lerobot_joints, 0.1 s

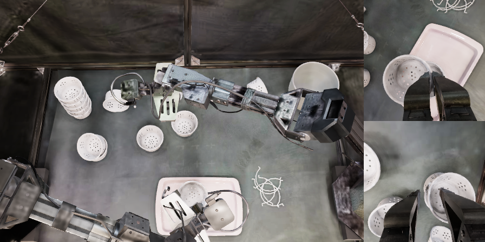R joints -24 48 -37 -10 68 -23, 280 66 57, 22 12 -97, 97 4 23, 26. L joints -18 24 4 45 58 -71, -26 -24 106, 50 -37 -78, -80 -54 -26, 1. Camera -172 11 955, 40 1 -92, 0 -100 -1
{"right_j1.pos": -23.9, "right_j2.pos": 47.5, "right_j3.pos": -37.4, "right_j4.pos": -10.2, "right_j5.pos": 67.8, "right_j6.pos": -23.4, "right_grip.pos": 40, "left_j1.pos": -17.8, "left_j2.pos": 23.9, "left_j3.pos": 3.6, "left_j4.pos": 45.1, "left_j5.pos": 58.3, "left_j6.pos": -71.1, "left_grip.pos": 2}

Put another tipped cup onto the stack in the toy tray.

{"right_j1.pos": -23.9, "right_j2.pos": 48.0, "right_j3.pos": -37.7, "right_j4.pos": -10.1, "right_j5.pos": 68.7, "right_j6.pos": -23.0, "right_grip.pos": 28, "left_j1.pos": -18.8, "left_j2.pos": 25.8, "left_j3.pos": 2.4, "left_j4.pos": 45.2, "left_j5.pos": 58.2, "left_j6.pos": -71.8, "left_grip.pos": 0}
